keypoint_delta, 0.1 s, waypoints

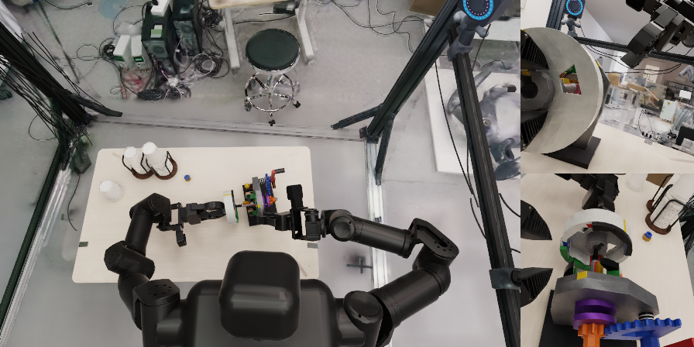R 2 1113 278, -68 69 26, 73 59 33, 29. L -157 1199 335, 99 0 17, 4 97 -24, 42. Camera 1288, -1 93 38, 100 1 0

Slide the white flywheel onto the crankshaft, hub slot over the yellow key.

R500500500496497499503502502 L505498500498459509501541489
